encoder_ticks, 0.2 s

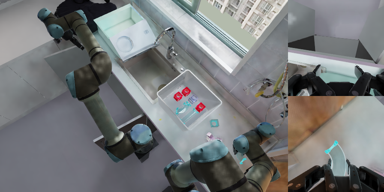R joints 78 -82 124 -126 -101 -59, 428 -212 764, -14 -16 -98, -75 67 0, 40. L joints 175 -42 41 -81 -110 82, 36 976 898, 33 -18 -93, -5 98 -20, 88. Camera -132 8 1928, 26 34 -91, 80 -60 0
2940,1110,3460,610,900,1380,40,4034,1571,2519,1129,792,2978,88

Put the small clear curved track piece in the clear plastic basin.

2956,1108,3444,629,908,1409,0,4034,1571,2519,1129,792,2978,88
